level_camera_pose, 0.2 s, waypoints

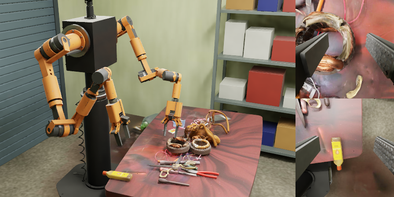R -107 713 1381, 23 97 -10, -39 0 -92, 73. L 124 842 1709, -15 93 -35, -92 0 38, 55. Camera 939, 0 34 94, 100 0 0
R473678595523597490461500408073 L531711677485593465408500538055

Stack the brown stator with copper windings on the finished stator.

L530711678485593466408499538056
